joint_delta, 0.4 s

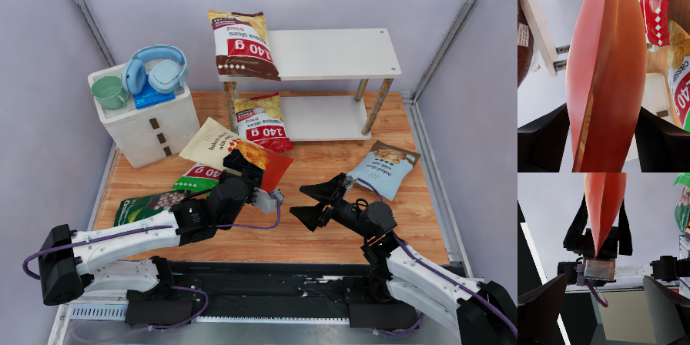R joints 33 46 7 45 -26 108, 174 -68 246, 51 85 10, -18 22 -96, 83. L joints -63 64 45 -4 -43 78, 268 90 266, 91 -29 -30, -27 15 -95, 65. Camera -166 13 953, 51 2 -86, 2 -100 -2

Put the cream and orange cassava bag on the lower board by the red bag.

R502700527695496515500 L500500500502500500494
